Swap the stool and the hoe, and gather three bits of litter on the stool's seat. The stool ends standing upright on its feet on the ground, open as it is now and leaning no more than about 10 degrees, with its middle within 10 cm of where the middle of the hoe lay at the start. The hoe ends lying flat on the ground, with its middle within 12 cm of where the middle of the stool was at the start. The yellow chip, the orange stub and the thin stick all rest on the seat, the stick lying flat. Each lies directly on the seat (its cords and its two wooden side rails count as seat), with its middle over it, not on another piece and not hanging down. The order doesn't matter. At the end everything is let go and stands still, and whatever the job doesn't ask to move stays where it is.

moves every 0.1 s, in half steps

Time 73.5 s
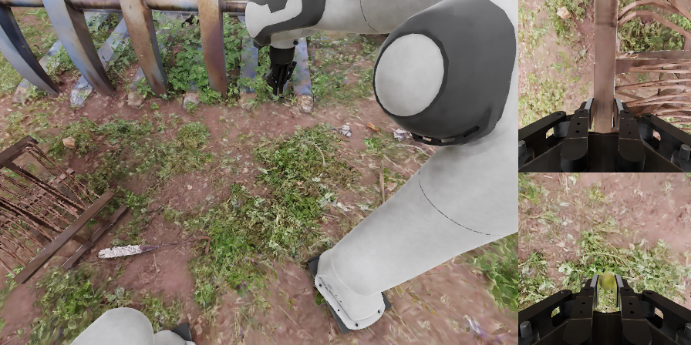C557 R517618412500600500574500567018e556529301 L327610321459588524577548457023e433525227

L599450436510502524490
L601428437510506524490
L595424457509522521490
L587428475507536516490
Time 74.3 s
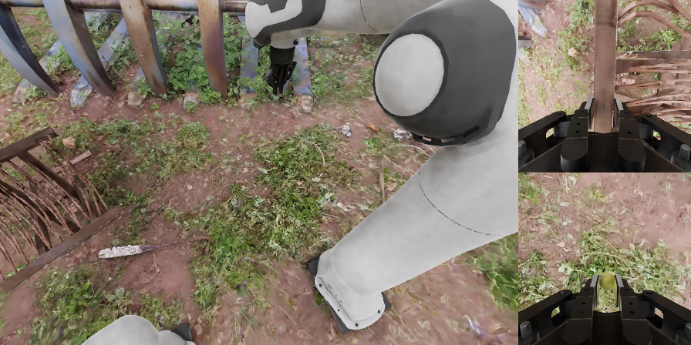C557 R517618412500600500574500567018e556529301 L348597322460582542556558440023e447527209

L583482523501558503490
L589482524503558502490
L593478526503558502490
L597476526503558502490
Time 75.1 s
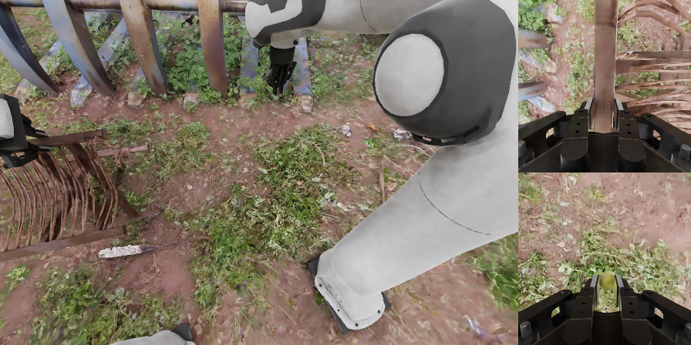C557 R517618412500600500574500567018e556529301 L371597336488582555516557419023e436527202

L598468529507560499490
L598468529505560498490
L596468528505560498490
L594470529507560499490
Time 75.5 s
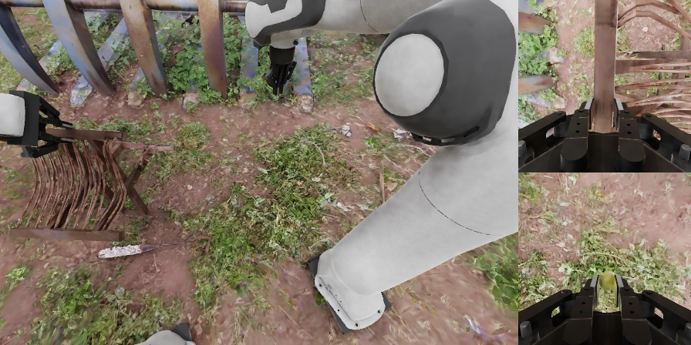C557 R517618412500600500574500567018e556529301 L384596342504583556493556418023e430528201

L591472530507560499490
L587476532505560498490
L584478530506560497490
L579480530506560497490
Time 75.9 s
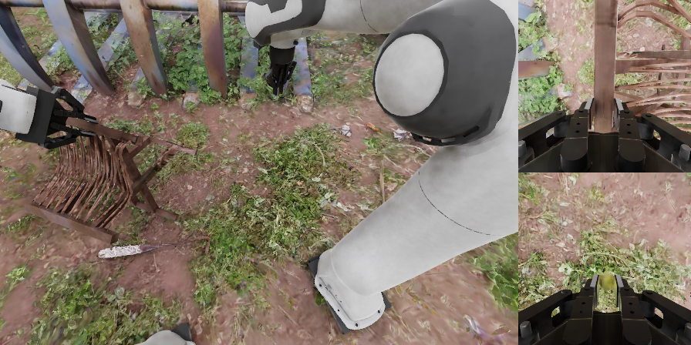C557 R517618412500600500574500567018e556529301 L396595346520582553470557423023e425527203

L576484528506560497490
L572488526505560498490
L568494522506560497490
L565498520506560497490
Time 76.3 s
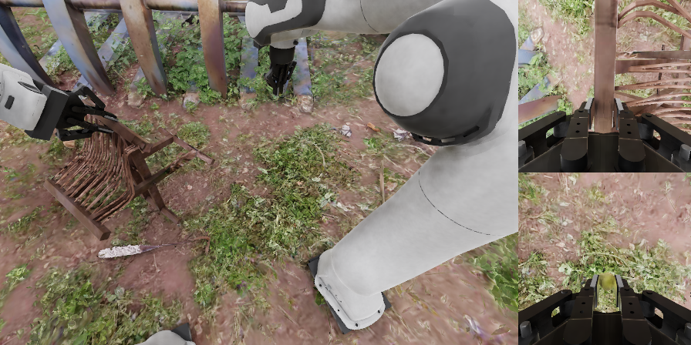C557 R517618412500600500574500567018e556529301 L406597350533583545449556434023e422527210

L559506517505556496490
L554512514505554496490
L550520516504538497490
L547526522503524499490
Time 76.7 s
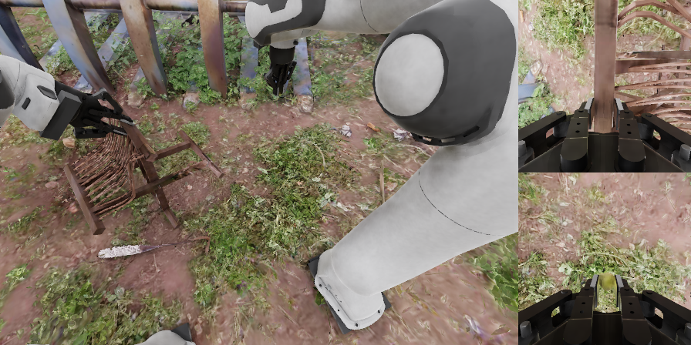C557 R517618412500600500574500567018e556529301 L412602352541584535435554446023e421526218

L553524527499514502490
L558518532497508505490
L563510539497506510490
L564506545496502511490
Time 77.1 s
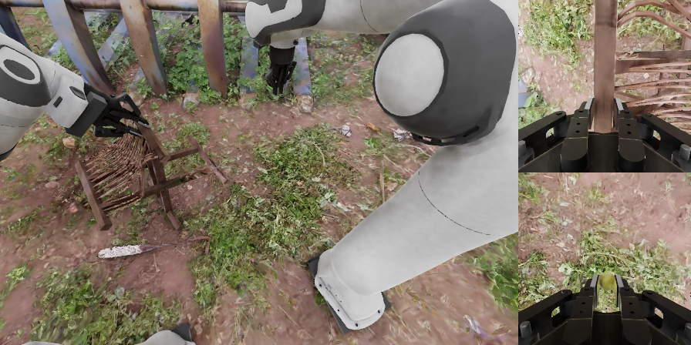C557 R517618412500600500574500567018e556529301 L419607357539587530431549447023e424526225

L570512550491502516490
L575516555489502517490
L575516555488502518490
L574522557488502518490
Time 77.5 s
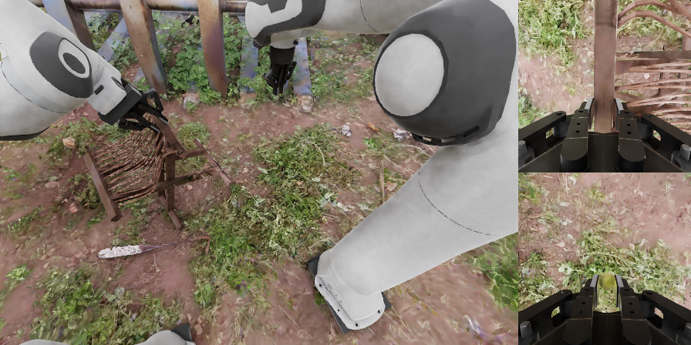C557 R517618412500600500574500567018e556529301 L429611364530592524427538444023e428526234

L574524557487502520490
L572526556485502519490
L555518542488502514490
L553522541488502514490
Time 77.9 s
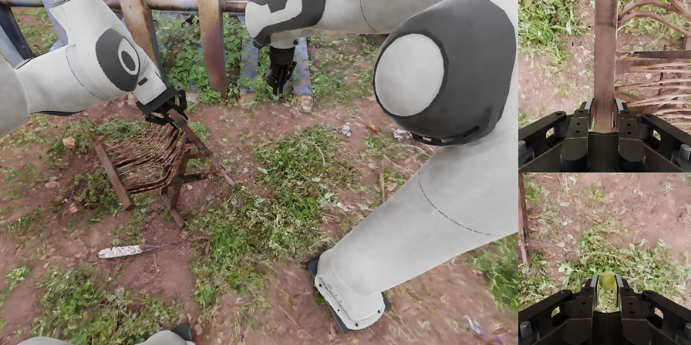C557 R517618412500600500574500567018e556529301 L440616372520597517424526441023e434528245

L553526541487502516490
L556528540486504517490
L543518530489504512490
L537516528490504510490
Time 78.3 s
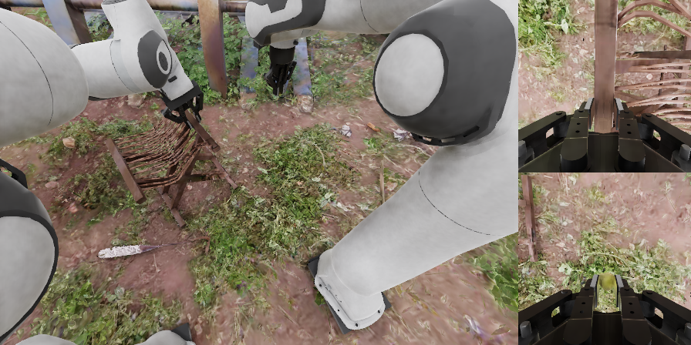C557 R517618412500600500574500567018e556529301 L447622378511599510422515440023e439532254

L529512523491502509490
L526510519492502507490
L520504513493502505490
L517504510494504503490
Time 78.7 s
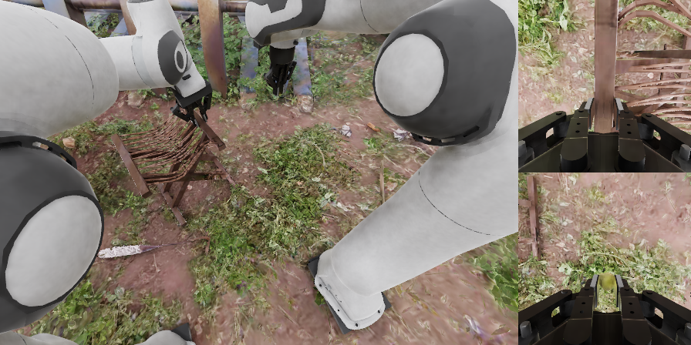C557 R517618412500600500574500567018e556529301 L451624382507599507421510440023e442535260

L519506503494502503490
L519510499494502503490
L520512497494500503490
L521514496492500502490
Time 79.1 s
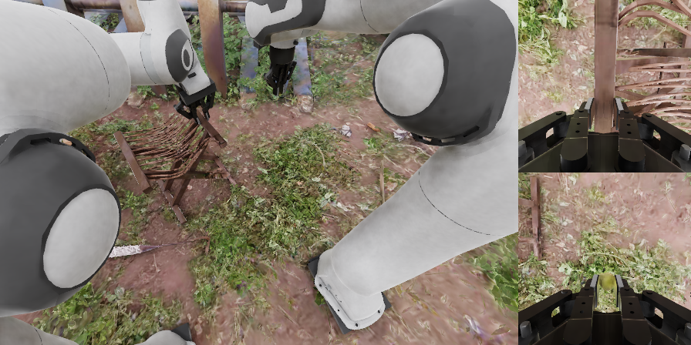C557 R517618412500600500574500567018e556529301 L452625385504600507420507440023e444537263

L523516495492500502490
L524520493490498501490
L522518489490498501490
L520518484491498500490
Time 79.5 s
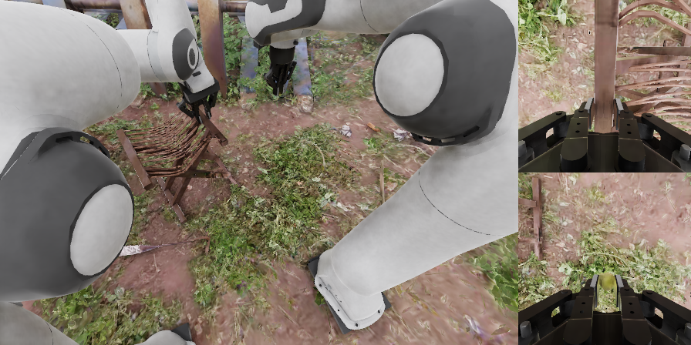C557 R517618412500600500574500567018e556529301 L453625387502600506420505441023e445538265

L518516480492498498490
L517516477493498496490
L518516476493498496490
L518516476493498496490
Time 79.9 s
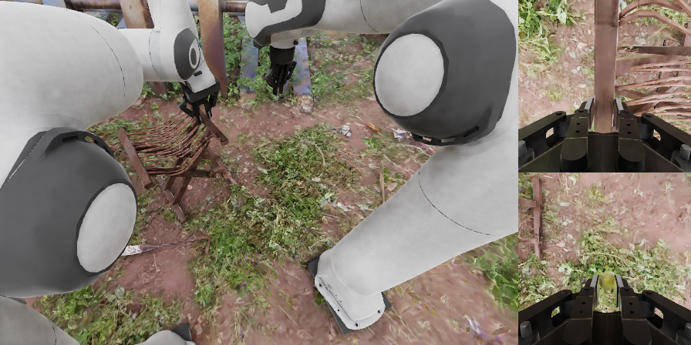C557 R517618412500600500574500567018e556529301 L453625387501600505420504441023e445539266

L517516477493498496490
L515516476493498496490
L514516476493498496490
L511516476493498496490
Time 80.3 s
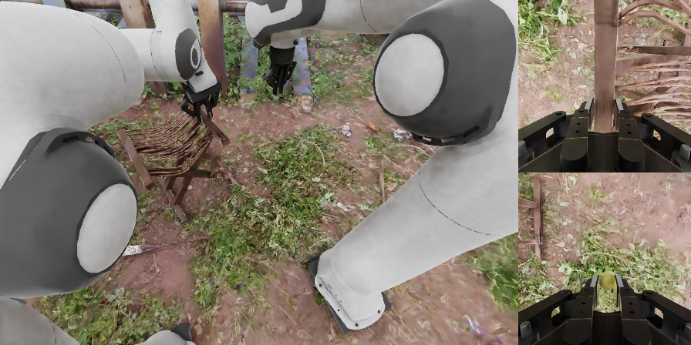C557 R517618412500600500574500567018e556529301 L454625387501600505420504440023e445539266

L511514476493500496490
L510514478493500496490
L510514478493500496490
L510514478493500496521
L510514478493500496521
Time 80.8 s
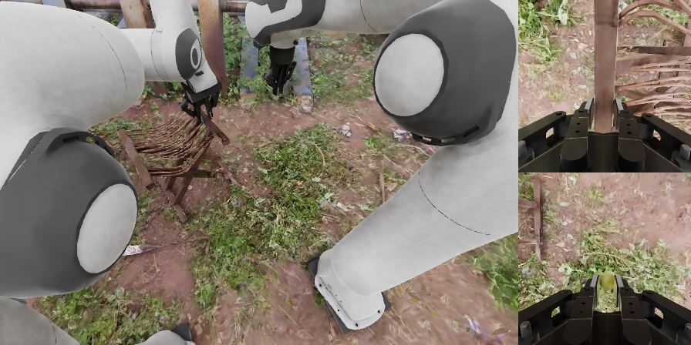C557 R517618412500600500574500567018e556529301 L454625386501600505420504440026e445539266

L510514478493500496521
L508514482495500497514
L494504494
L488502498
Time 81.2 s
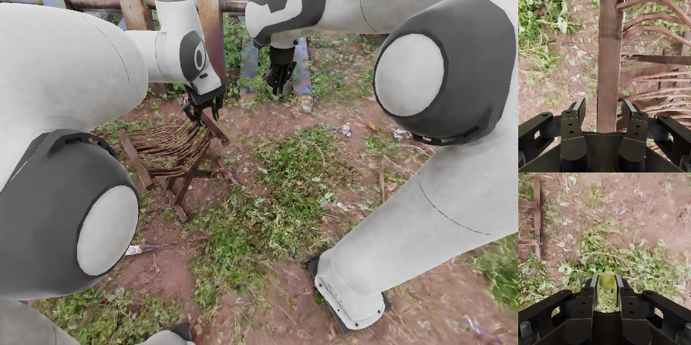C557 R517618412500600500574500567018e556529301 L456627384501600502420502440044e446539266

L488502498
L488502498
L489502499
L491500500
L493496501
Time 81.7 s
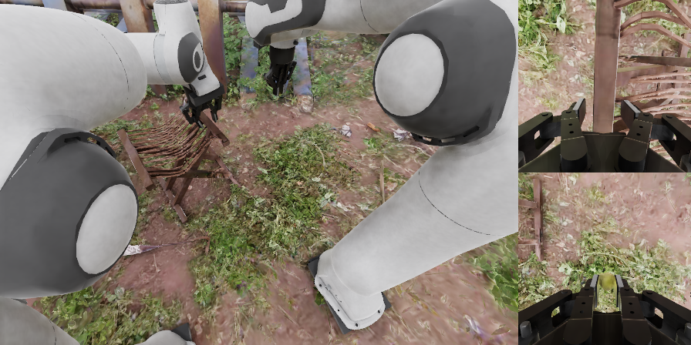C557 R517618412500600500574500567018e556529301 L455628384502600501421502439044e445539266

L496494503
L497464501
L496436500
L482422479503498499500
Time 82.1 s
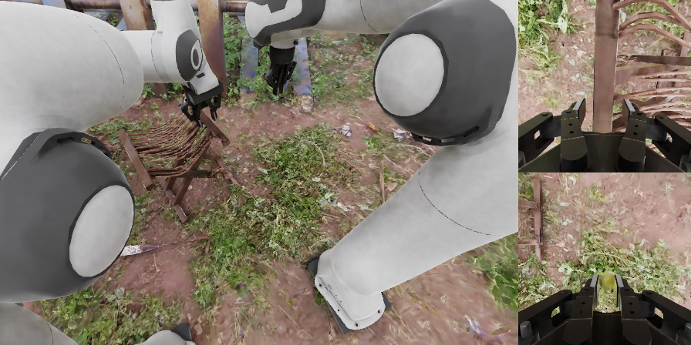C557 R517618412500600500574500567018e556529301 L455625384503600502421503439044e445538264

L468412459502492501500
L458414447501488503500
L446440429501484507500
L441464417500480509500
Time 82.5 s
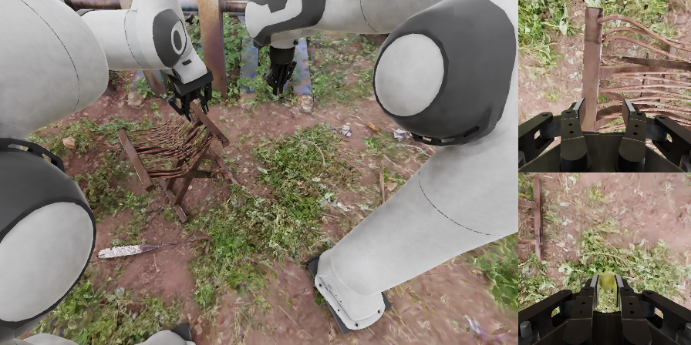C557 R517618412500600500574500567018e556529301 L450615378503600503424505435044e441534257

L438482409500478509500
L453492428501482507500
L452492430502482508505
L449492431504482509505
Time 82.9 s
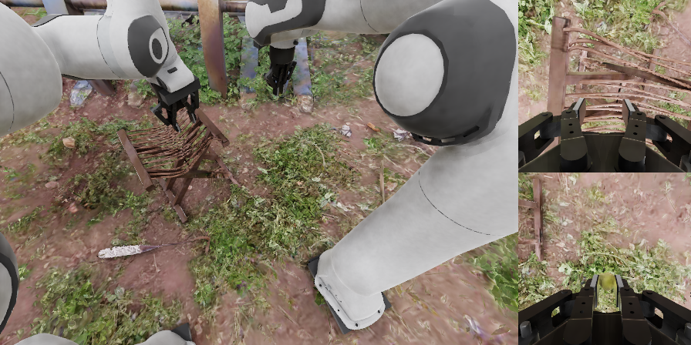C557 R517618412500600500574500567018e556529301 L443615366502600501430502429046e437529248

L441490424506480510505
L453488440505484507500
R488500493 L451486436505482507500
R476498486 L446486433507480508500
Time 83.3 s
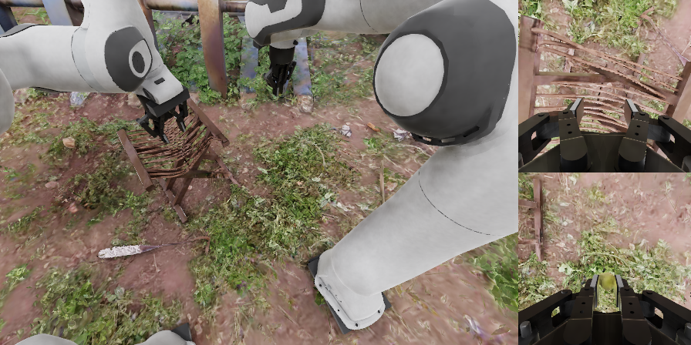C557 R517618412500600500574500567018e556529301 L436615357499600501436500423049e432527238

R465496481 L439486428506478510500
R469496481 L451488443507482508500
R456494471500504500490 L450486438507482508500
R442492464 L446486436507482508500
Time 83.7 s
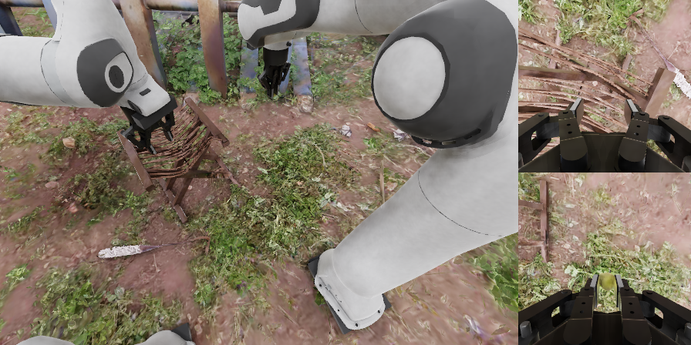C557 R511618410500600499574500568018e555529301 L429615347497600501443499418049e428525229

R429490454 L439486428507478508500
R443490459 L450486445507482508500
R440488455 L449486440507482508505
R440488455501504498490 L445486438507482508505
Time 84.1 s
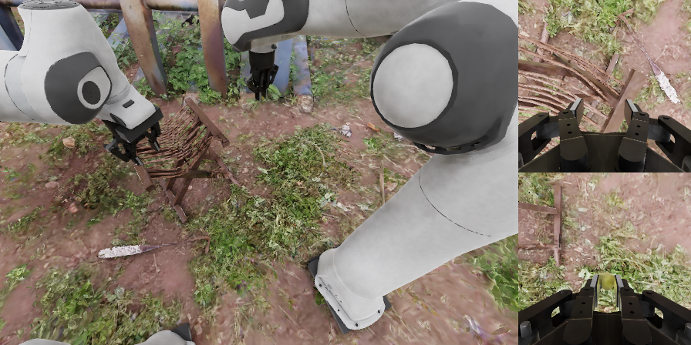C557 R501617405500600499574501567018e553529299 L423615338496600501450498414051e425525220

R432488449 L439486429506478510505
R445490458 L450486442507482508500
R444488457503504499490 L450484438507482508500
R441488458 L447484434506480510500
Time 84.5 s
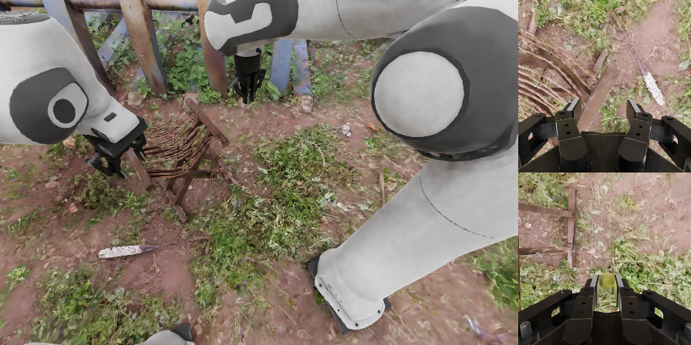C557 R491616398500600499575501566018e552528298 L416615328494600501457499410054e423526210

R432486453 L439484425505478512500
R446488461 L449484440506482510500
R442488461501504498490 L449490435504480509500
R440486460 L446498431505478512500
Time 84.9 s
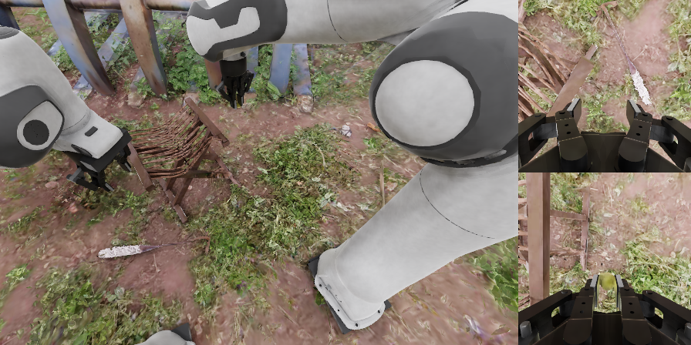C557 R481615392499600499575501566018e550528297 L409616319493600502465499406054e422528201

R430486457 L439506425502474513500
R445490467 L451502441503478511500
R438492468501504498490 L451514443503478511500
R433494468 L452524446505476512500
